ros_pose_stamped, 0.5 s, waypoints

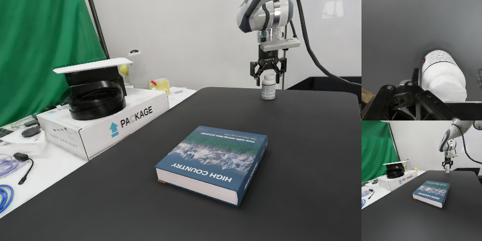R 547 -527 67, -2 3 -100, 81 59 0, 78. Camera 316 429 354, 55 -73 -40, -83 -55 -13
pose: {position: {x: 0.5466, y: -0.5270, z: 0.0666}, orientation: {x: -0.455, y: -0.890, z: -0.008, w: 0.013}}
gripper: {position: 0.0776}

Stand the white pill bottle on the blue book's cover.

pose: {position: {x: 0.5513, y: -0.5341, z: 0.0577}, orientation: {x: -0.457, y: -0.890, z: 0.000, w: 0.003}}
gripper: {position: 0.0167}
